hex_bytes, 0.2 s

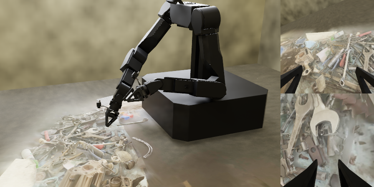R -190 825 1738, -37 86 -34, -19 29 94, 39. L -64 586 1521, -87 36 -33, -22 31 92, 99. Camera 876, 0 34 94, 100 0 0

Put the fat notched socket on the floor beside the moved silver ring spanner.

8058038458008008009A480080080080080080002A
